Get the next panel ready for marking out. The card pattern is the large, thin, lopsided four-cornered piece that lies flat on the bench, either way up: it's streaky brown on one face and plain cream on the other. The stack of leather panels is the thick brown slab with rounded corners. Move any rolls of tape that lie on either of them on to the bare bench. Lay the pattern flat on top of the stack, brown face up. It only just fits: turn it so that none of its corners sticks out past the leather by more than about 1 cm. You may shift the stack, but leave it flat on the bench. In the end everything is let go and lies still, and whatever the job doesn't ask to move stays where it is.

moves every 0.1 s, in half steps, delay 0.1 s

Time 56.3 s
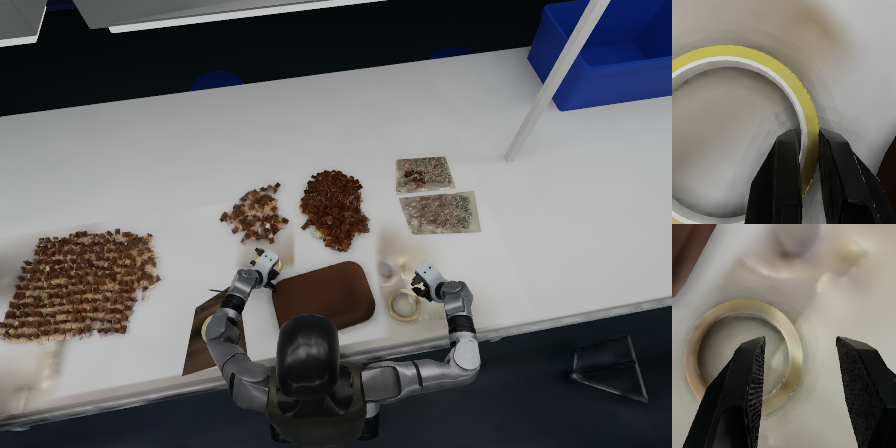C561 R558780358459579545574500567033e570730294 L452802378538580546578499438008e429748313

L496502500
L496502500
L496500500
hold
hold
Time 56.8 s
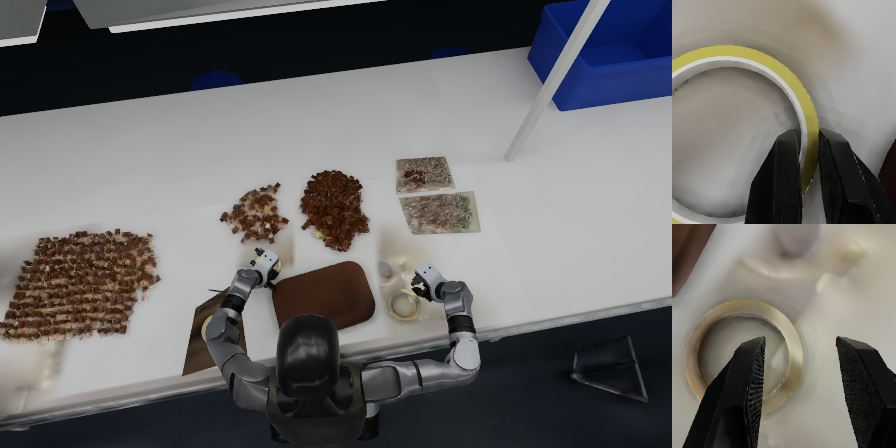C561 R558780358459579545574500567033e570730294 L452802378538580547578500438008e429748313

hold
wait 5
L503500501502500499526
L503500501502500499526
L505498502501502497519
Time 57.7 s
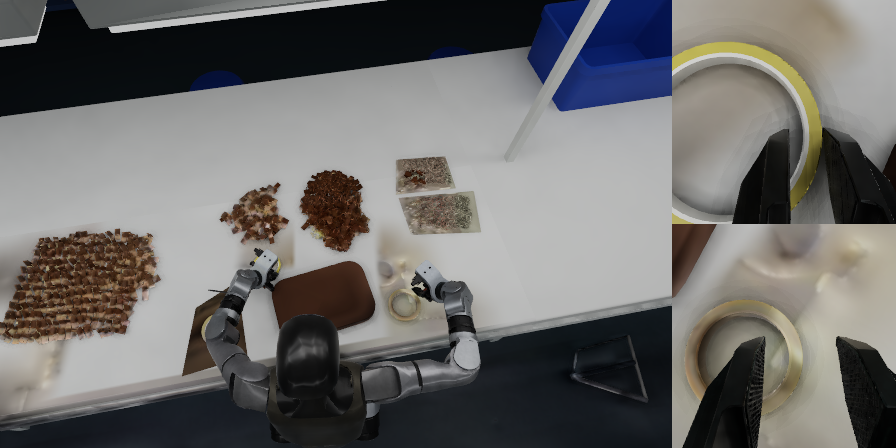C561 R558780358459579545574500567033e570730294 L451802377536581547579500439023e429748313

L505496502
L505498502
L505498502
L503498503
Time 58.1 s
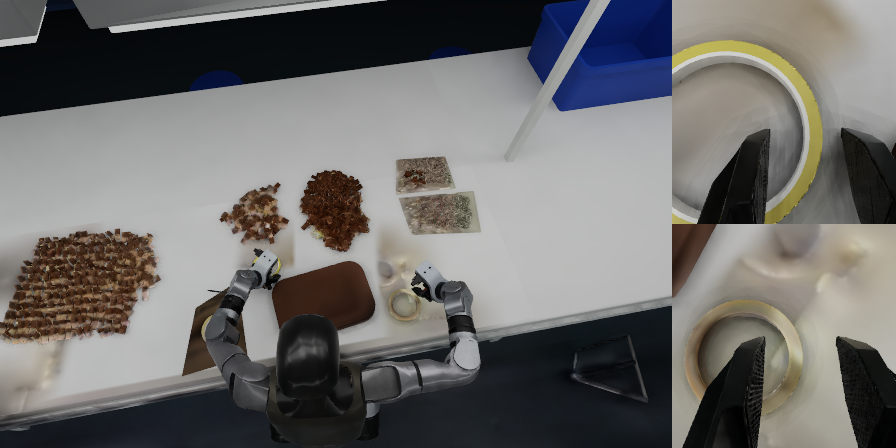C561 R558780358459579545574500567033e570730294 L451802377537580547579500438033e429748313

L503476501
L501454502
L504424500
L506406500
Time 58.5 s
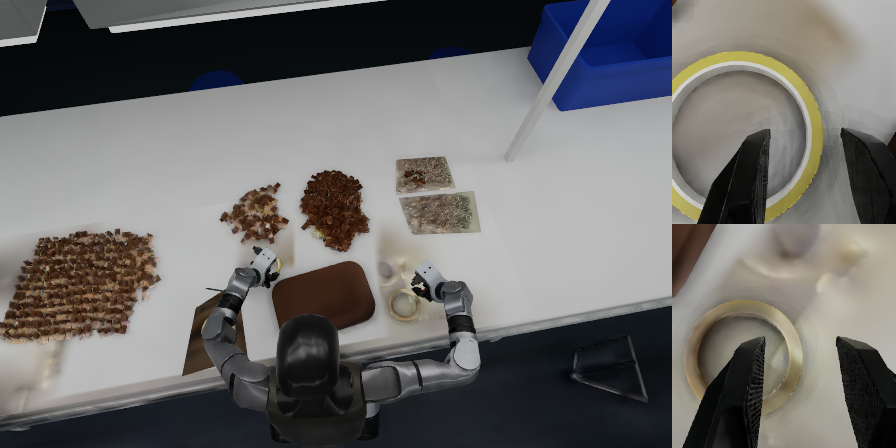C561 R558780358459579545574500567033e570730294 L450795378536581547578501438033e426745311

L487410460499486498500
L467420423499470496500
L454450389499460496500
L453468381502456493500
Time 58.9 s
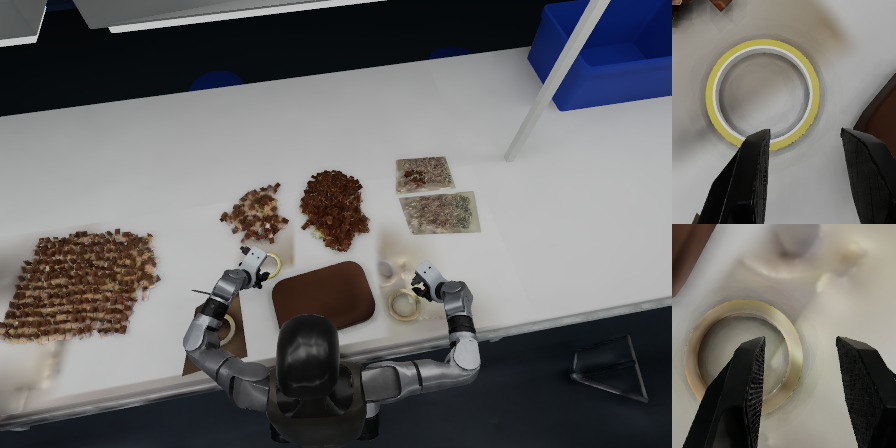C561 R558780358459579545574500567033e570730294 L442784367526582551588501452033e418742301

L446476377505454496500e468530369
L442468385509452497500e486526364
L436462396513452500500
L431464402513452501500
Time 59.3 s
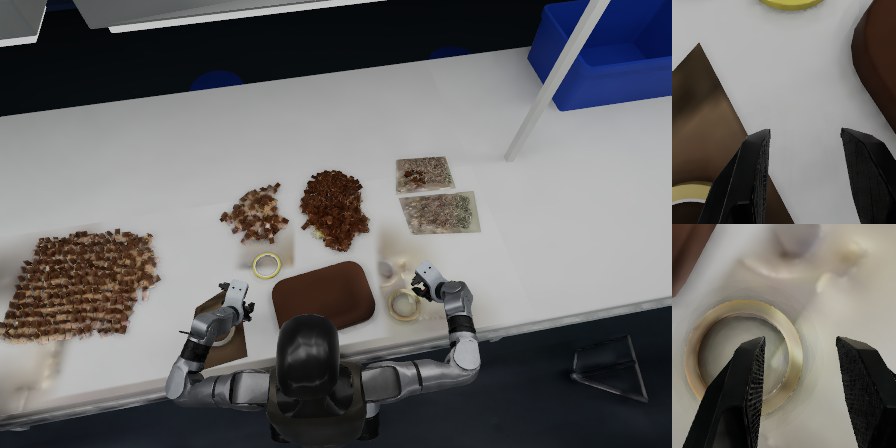C561 R558780358459579545574500567033e570730294 L432786345513583554597499477033e413745280

L445470420511460502500
L452474435510468503500
L470482466507482502500
L487492483503492501500
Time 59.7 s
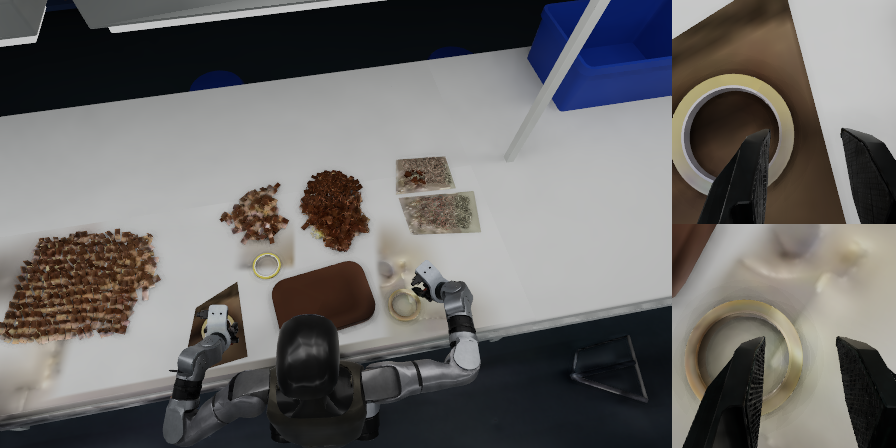C561 R558780358459579545574500567033e570730294 L422782329498580560600500503033e415746262

L496498495
L499502492
L499504492
L501504491
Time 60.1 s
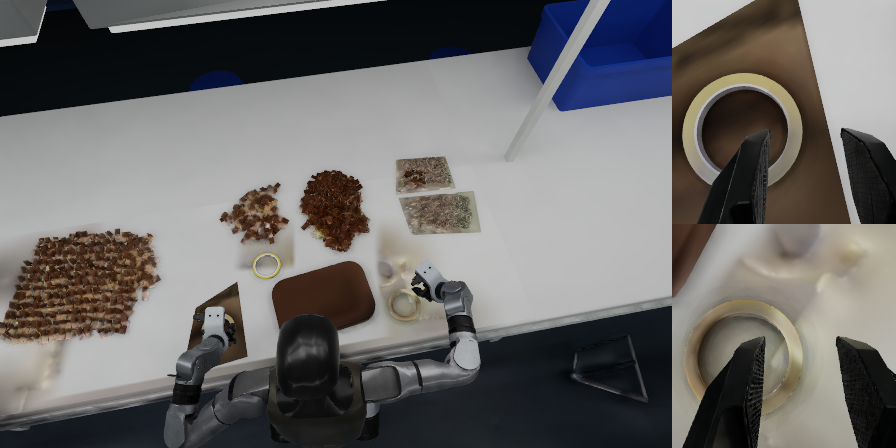C561 R558780358459579545574500567033e570730294 L422781330498579561600501503033e416746260

L502504493
L500504496
L500502496
hold
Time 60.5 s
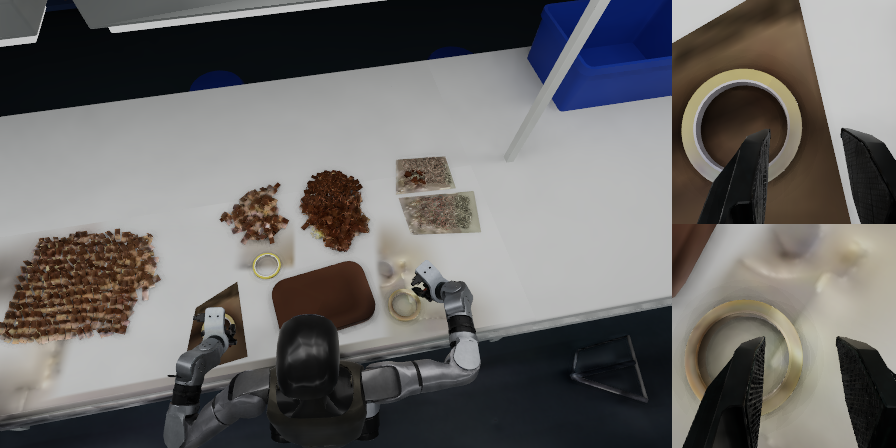C561 R558780358459579545574500567033e570730294 L422781329498580560600500503033e416745260

hold
hold
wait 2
L499524509
L498548518
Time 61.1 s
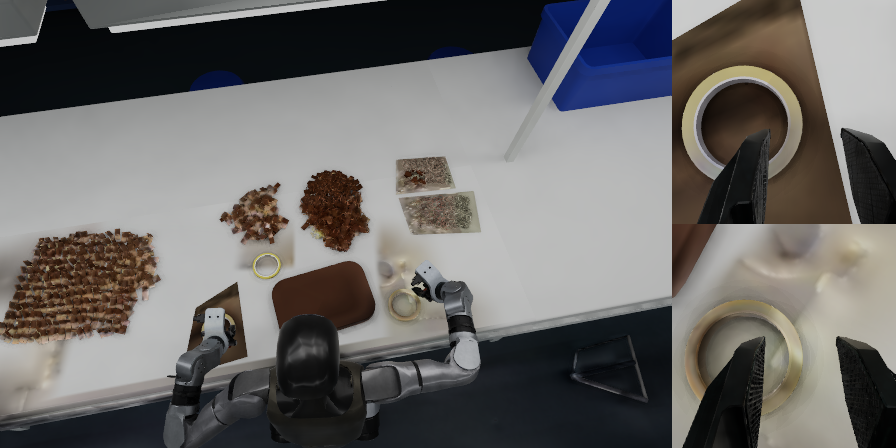C561 R558780358459579545574500567033e570730294 L422782329498580560600500503033e417746260

L492578524
L491596522
L492588514
L495570504
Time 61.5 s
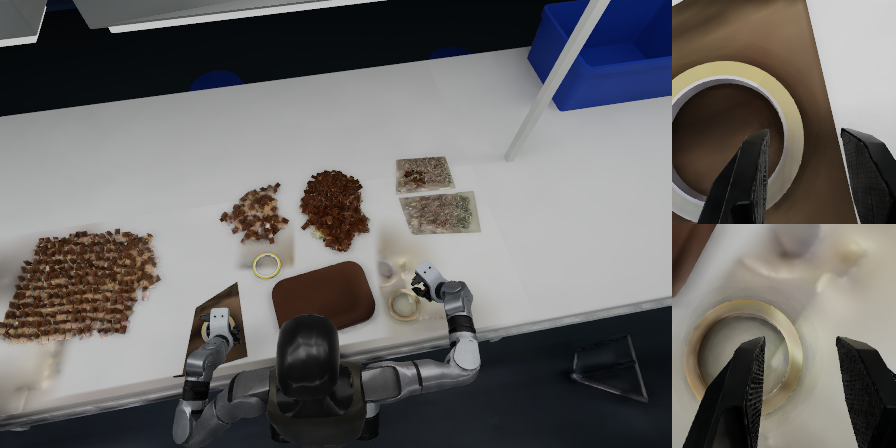C561 R558780358459579545574500567033e570730294 L422794332499580560600499504033e419751261

L498538501
L499516503
L500504504
L500500504
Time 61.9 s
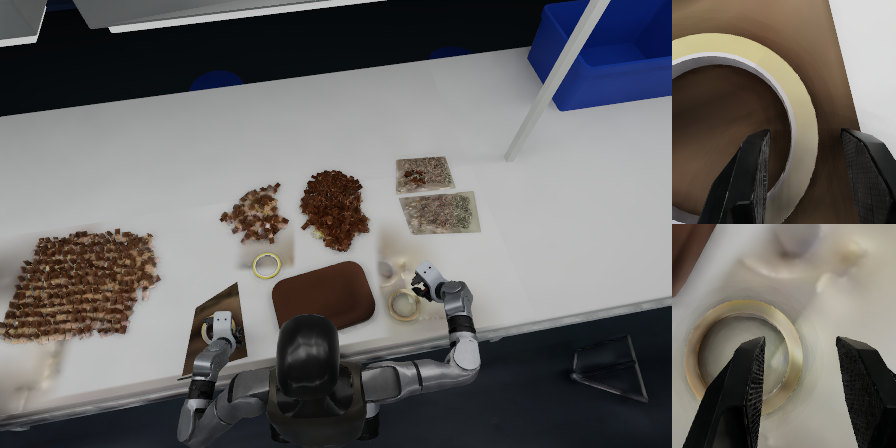C561 R558780358459579545574500567033e570730294 L421801332498581559600500504033e420753262

L500500504
L501500504
hold
hold
